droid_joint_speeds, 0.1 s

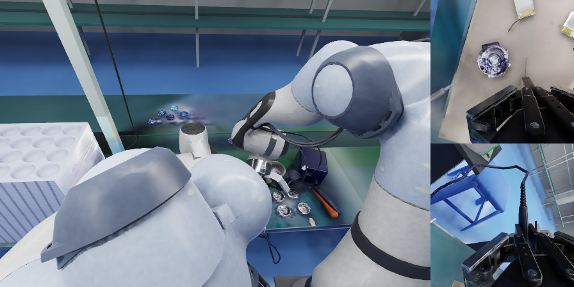R joints 16 20 -1 -138 30 95 -56, 194 -117 88, -88 28 -39, -23 48 85, 16. L joints 66 -46 -109 -142 -71 134 75, 363 51 14, 1 1 -100, 88 47 1, 1. Camera -87 10 742, 71 -4 -70, -2 -100 4

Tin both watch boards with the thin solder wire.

[0.00, 0.00, 0.00, 0.00, 0.00, 0.00, 0.00, 1.00, 0.00, 0.00, 0.00, 0.00, 0.00, 0.00, 0.00, 1.00]
